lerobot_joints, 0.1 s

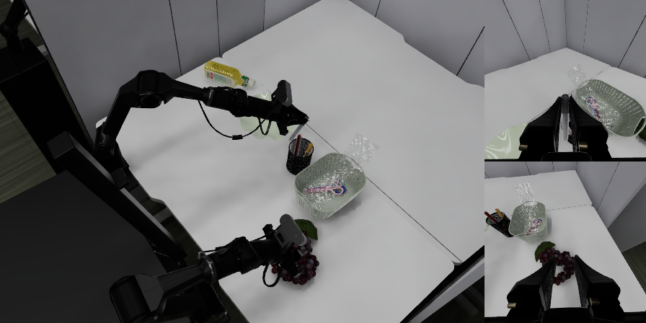R joints -3 53 -27 -2 22 2, 264 -329 219, 76 -6 -65, -10 -100 -2, 31. L joints -32 121 -95 2 1 4, 535 -11 237, 79 -48 -39, -54 -84 -8, 13. Camera -105 -611 1259, 32 46 -83, 82 -57 0
{"right_j1.pos": -2.7, "right_j2.pos": 52.9, "right_j3.pos": -27.4, "right_j4.pos": -1.7, "right_j5.pos": 22.3, "right_j6.pos": 2.0, "right_grip.pos": 31, "left_j1.pos": -31.8, "left_j2.pos": 121.1, "left_j3.pos": -95.3, "left_j4.pos": 2.2, "left_j5.pos": 1.5, "left_j6.pos": 3.6, "left_grip.pos": 13}

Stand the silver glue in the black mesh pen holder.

{"right_j1.pos": -2.7, "right_j2.pos": 52.9, "right_j3.pos": -27.4, "right_j4.pos": -1.7, "right_j5.pos": 22.3, "right_j6.pos": 2.0, "right_grip.pos": 32, "left_j1.pos": -32.8, "left_j2.pos": 121.4, "left_j3.pos": -96.9, "left_j4.pos": 1.8, "left_j5.pos": -1.8, "left_j6.pos": 1.9, "left_grip.pos": 0}
